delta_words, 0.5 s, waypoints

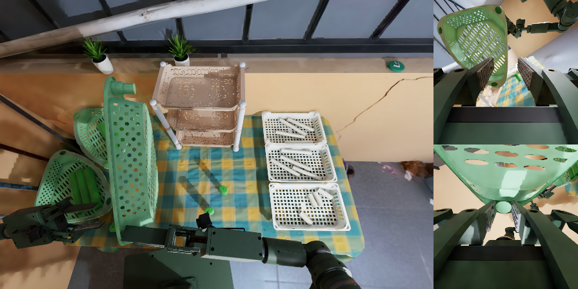R -155 336 -18, -98 -19 11, -21 96 -18, 28. L -336 469 20, 99 -9 14, 17 60 -78, 46. Base. Camera 700, -3 91 42, 100 4 0

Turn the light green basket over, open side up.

R right 0 close 28 L right 119 up 16 away 17 tipaway 1 open 1 B500500500
